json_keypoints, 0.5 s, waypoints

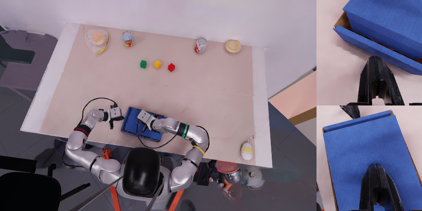R 280 55 67, 28 60 -75, 90 -43 0, 0. L 297 176 35, 21 -67 -71, -95 -30 1, 0. Camera 2 -39 1057, 36 2 -93, 10 -99 2
{"right": {"points": [245.8, -16.8, 157.0, 270.5, 59.4, 67.1, 288.5, 50.8, 67.0]}, "left": {"points": [271.9, 256.9, 120.3, 287.4, 173.2, 35.1, 306.5, 179.2, 35.0]}}

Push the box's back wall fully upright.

{"right": {"points": [230.5, -103.1, 176.4, 252.3, -29.2, 83.8, 270.5, -37.5, 83.6]}, "left": {"points": [271.8, 256.9, 120.2, 287.4, 173.2, 35.0, 306.4, 179.3, 34.9]}}
